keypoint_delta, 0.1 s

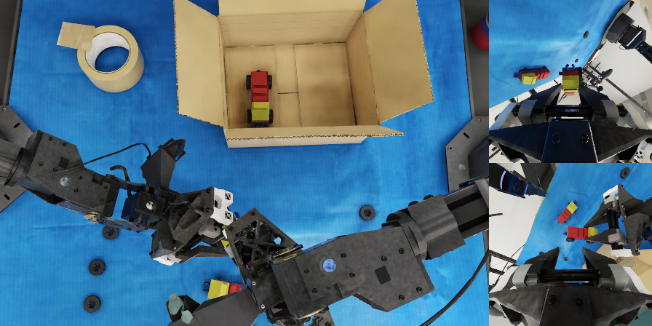R 45 571 -18, -5 100 0, -57 -3 82, 49. L 2 646 22, 79 56 -24, 61 -70 37, 31. Camera 789, 2 98 21, 100 -2 0

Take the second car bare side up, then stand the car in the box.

R500501495523501520478499487 L525470508448568487454525485
